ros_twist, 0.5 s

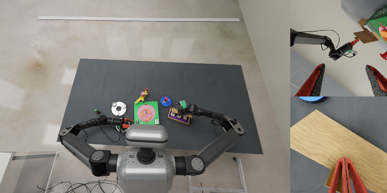R 370 -294 123, 19 4 -98, 23 -97 0, 0. L 263 125 157, -8 -100 -2, 74 -5 -67, 59. Camera 78 5 1225, 37 1 -93, 3 -100 0

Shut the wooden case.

right_twist: {linear: {x: -0.035, y: 0.011, z: -0.031}, angular: {x: 0.00, y: 0.00, z: 0.00}}
right_gripper: {position: 0.000}
left_twist: {linear: {x: 0.000, y: 0.000, z: 0.000}, angular: {x: 0.00, y: 0.00, z: 0.00}}
left_gripper: {position: 0.060}
